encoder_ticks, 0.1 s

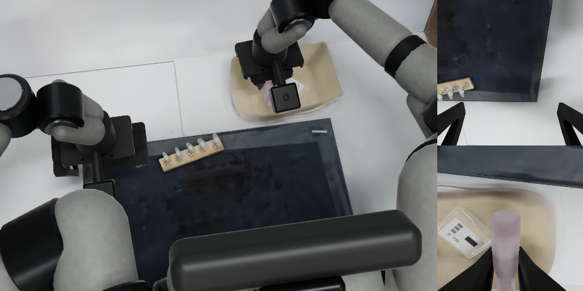R joints -41 26 -41 -79 -54 -66 -76, 461 -96 56, 0 0 -100, -10 99 0, 22. L joints -4 74 -6 -141 -24 -51 -91, 308 184 129, 1 -1 -100, 0 100 -1, 89. Camera -130 74 1060, 43 -6 -90, -15 -99 0
1586,2342,1582,1150,1429,1299,1180,22,2003,2894,1978,440,1779,1466,1017,89

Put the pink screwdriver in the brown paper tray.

1597,2355,1570,1124,1446,1357,1168,17,2003,2894,1978,440,1779,1466,1017,89
